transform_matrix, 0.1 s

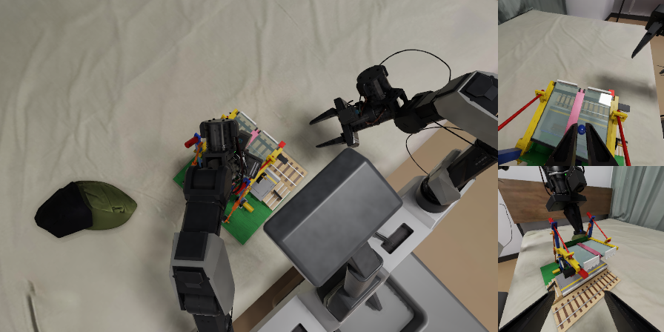R 286 -197 226, 40 73 -55, 88 -48 0, 57. L 374 -28 239, 19 -47 -87, -93 -36 0, 9. Camera 207 104 1060, 15 -14 -98, -67 -74 0
right matrix: 0.264 0.877 0.402 0.286 0.483 -0.481 0.732 -0.197 0.835 0.001 -0.550 0.226; gripper: 0.057
left matrix: 0.312 -0.932 0.185 0.374 -0.807 -0.363 -0.465 -0.028 0.501 -0.004 -0.866 0.239; gripper: 0.009

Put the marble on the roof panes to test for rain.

right matrix: 0.240 0.905 0.352 0.292 0.484 -0.426 0.764 -0.212 0.842 -0.013 -0.540 0.221; gripper: 0.060
left matrix: 0.304 -0.936 0.178 0.365 -0.810 -0.353 -0.468 -0.057 0.500 -0.002 -0.866 0.226; gripper: 0.000
